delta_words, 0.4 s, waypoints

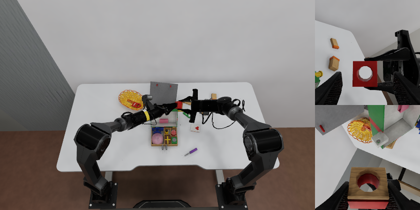R 116 800 514, -79 50 36, -13 43 -89, 36. L 66 790 506, 86 14 50, 39 -81 -45, 60. Camera 1027, 0 84 54, 100 0 0

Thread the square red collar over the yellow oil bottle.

R near 1 tipaway 0 close 13 L right 12 down 2 away 10 tipaway 0 open 1
